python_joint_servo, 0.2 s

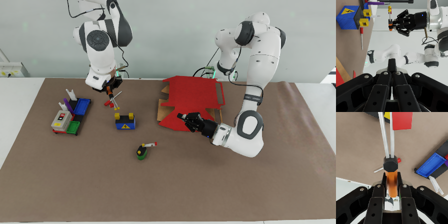R joints 10 -10 6 -123 -1 98 -5, 409 -289 185, -24 -12 -96, 39 -92 2, 19. L joints -3 42 -14 -85 -71 80 35, 553 42 187, -49 -87 0, 1 0 100, 1. Camera 1059 -56 891, -60 5 -80, 3 100 4
right.servo_j([0.178, -0.181, 0.113, -2.151, -0.025, 1.715, -0.095])
right.gripper.move(0.019)
left.servo_j([-0.056, 0.726, -0.251, -1.483, -1.239, 1.392, 0.616])
left.gripper.move(0.001)

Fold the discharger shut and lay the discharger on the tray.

right.servo_j([0.142, -0.276, 0.068, -2.261, -0.001, 1.751, -0.091])
right.gripper.move(0.000)
left.servo_j([-0.054, 0.712, -0.251, -1.502, -1.241, 1.396, 0.624])
